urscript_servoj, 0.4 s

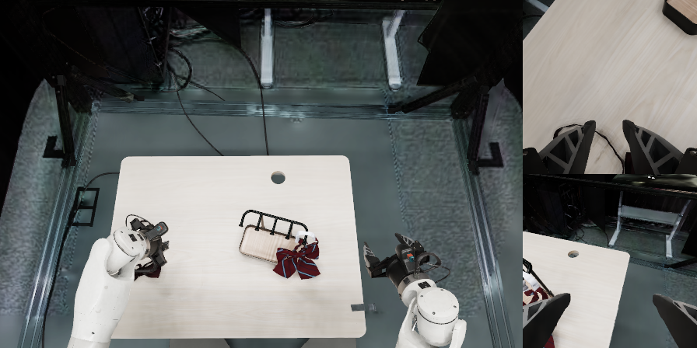R joints -114 -82 124 -135 -10 49 55, 358 -303 274, 80 21 -57, 27 -96 2, 82. L joints 91 -49 -87 -103 25 42 -65, 411 291 134, 36 -21 -91, -79 -59 -18, 28. Camera 80 -2 1312, 41 0 -91, 0 -100 0
servoj([-1.9901, -1.4332, 2.1698, -2.3499, -0.1738, 0.8554, 0.9520]) # right
rq_move(0) # right
servoj([1.5934, -0.8583, -1.5230, -1.8027, 0.4392, 0.7392, -1.1428]) # left
rq_move(169) # left

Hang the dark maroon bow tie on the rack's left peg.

servoj([1.2184, -0.8515, -1.3965, -1.2375, 0.4612, 0.7109, -1.2542]) # left
rq_move(168) # left
